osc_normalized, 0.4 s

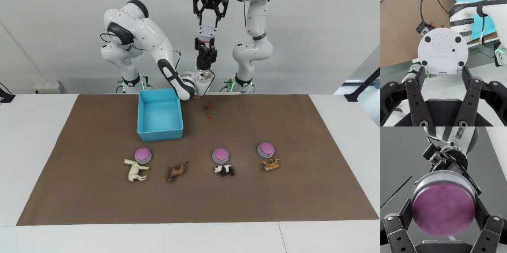R 261 74 483, 0 0 100, -85 -52 0, 79. L 236 80 515, 4 -1 -100, -27 -96 0, 67. Camera 1052 -27 891, -58 3 -81, 2 100 2

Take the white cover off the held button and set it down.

[0.000, 0.000, 0.000, 0.000, 0.000, 0.000, 0.10, -0.001, -0.001, 0.000, -0.001, 0.004, -0.008, -0.51]
